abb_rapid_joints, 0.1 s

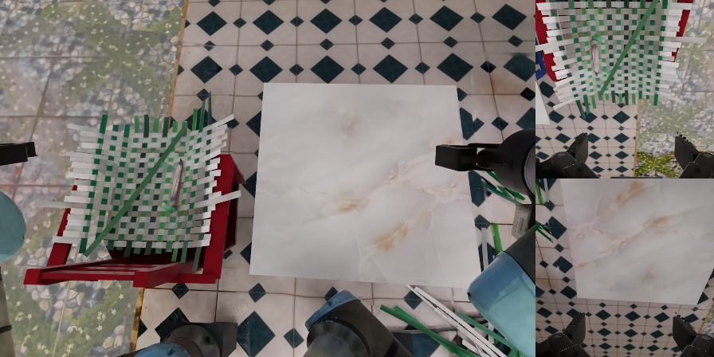R joints 45 -127 110 -96 -71 -42, 377 -288 440, 49 -1 -87, -3 100 -2, 88. L joints 110 -115 105 -110 -100 18, 370 457 442, 49 1 -87, 0 100 1, 87. Camera 165 -15 916, 32 7 -94, 4 -100 -6
T_ROB_R: MoveAbsJ [45.4,-126.7,109.6,-95.8,-70.6,-41.6], vmax, fine, tool0;
T_ROB_R: g_MoveTo 87.6;
T_ROB_L: MoveAbsJ [109.7,-114.5,105.2,-109.6,-99.9,18.2], vmax, fine, tool0;
T_ROB_L: g_MoveTo 87.0;

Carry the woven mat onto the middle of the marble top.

T_ROB_R: MoveAbsJ [47.1,-127.0,110.2,-96.7,-71.3,-40.0], vmax, fine, tool0;
T_ROB_R: g_MoveTo 47.2;
T_ROB_L: MoveAbsJ [110.4,-114.1,105.5,-110.2,-100.3,18.9], vmax, fine, tool0;
T_ROB_L: g_MoveTo 47.6;
